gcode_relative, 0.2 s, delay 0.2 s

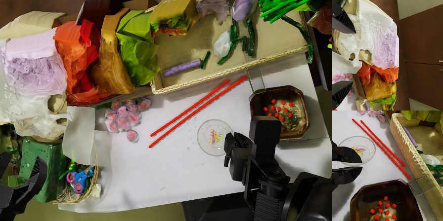R 281 -118 67, 36 37 -85, -22 -86 -47, 7. L 372 331 252, 79 -22 -58, -27 -96 -1, 94. Camera 394 -284 855, -1 37 -93, -24 -90 -36

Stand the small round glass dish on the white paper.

T1 G91 G1 X-25.8 Y-5.4 Z-9.9 A1.4 B0.2 C2.2 S0.0
